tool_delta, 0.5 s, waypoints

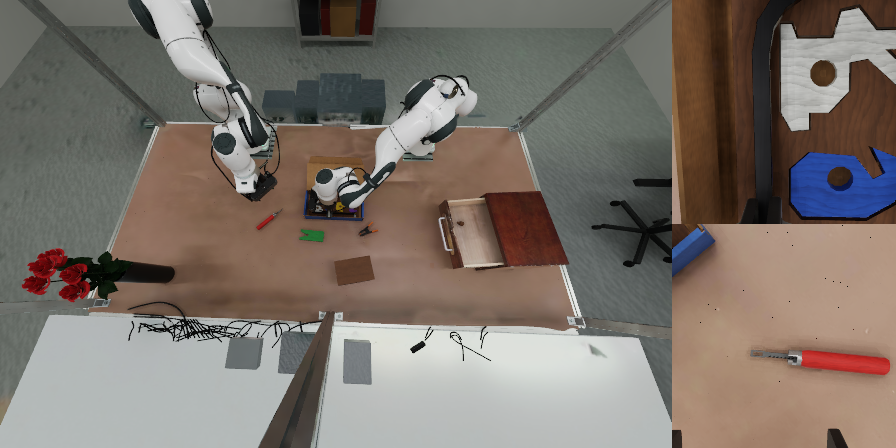R -347 842 427, 0 100 0, -67 0 -75, 81. L -45 1029 404, 0 100 -4, 6 4 100, 9. Camera 1063, -1 95 31, 100 1 0

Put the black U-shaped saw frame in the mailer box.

R500500500500500500499 L497501503501501500515
